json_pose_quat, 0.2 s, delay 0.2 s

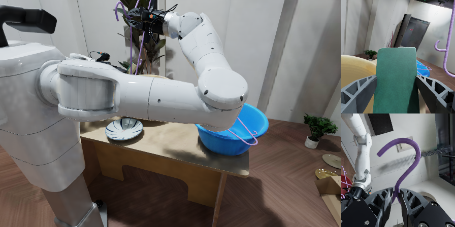R 375 -82 582, 8 99 11, 34 -13 93, 14. L 516 60 314, 38 -91 -16, -84 -42 36, 58. Camera -286 -516 637, 79 33 -51, 38 -92 0
{"right": {"position": [0.375, -0.082, 0.582], "rotation": [0.105, -0.144, -0.652, -0.737], "gripper": 0.014}, "left": {"position": [0.516, 0.060, 0.314], "rotation": [0.451, 0.701, -0.297, 0.465], "gripper": 0.058}}

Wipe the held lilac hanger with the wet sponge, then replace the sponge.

{"right": {"position": [0.376, -0.082, 0.582], "gripper": 0.000}, "left": {"position": [0.468, 0.050, 0.341], "rotation": [0.544, 0.609, -0.302, 0.492], "gripper": 0.017}}
